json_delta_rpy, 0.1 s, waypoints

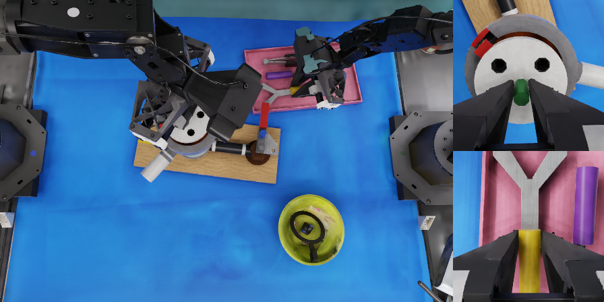R 155 -171 20, -10 48 -87, 98 18 -1, 16. L 25 57 206, -9 -13 -99, -90 44 2, 11. Camera -129 7 668, 21 -3 -98, 1 -100 3

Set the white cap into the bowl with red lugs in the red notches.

{"right": {"position": {"x": 0.7, "y": 0.4, "z": 0.3}, "rotation": {"roll": 0.3, "pitch": 0.3, "yaw": 0.3}, "grip": 0.00}, "left": {"position": {"x": -0.2, "y": -0.2, "z": -12.1}, "rotation": {"roll": 0.7, "pitch": 0.1, "yaw": 0.1}, "grip": 0.00}}
